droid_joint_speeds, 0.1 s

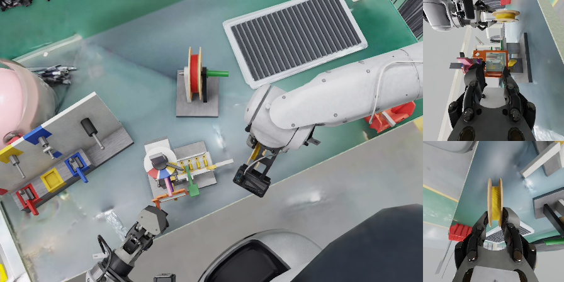R joints -3 -32 -10 -122 -29 -43 79, 308 -219 106, 3 -8 -100, 92 38 0, 28. L joints 60 -42 -22 -83 132 37 38, 325 64 104, 21 -98 1, -1 -2 -100, 33. Camera 224 2 891, 20 -16 -97, -62 -78 0

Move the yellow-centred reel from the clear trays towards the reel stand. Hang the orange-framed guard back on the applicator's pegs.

[0.00, 0.00, 0.00, 0.00, 0.00, 0.00, 0.00, 1.00, -0.05, -0.06, -0.01, 0.07, -0.02, -0.02, 0.03, 1.00]
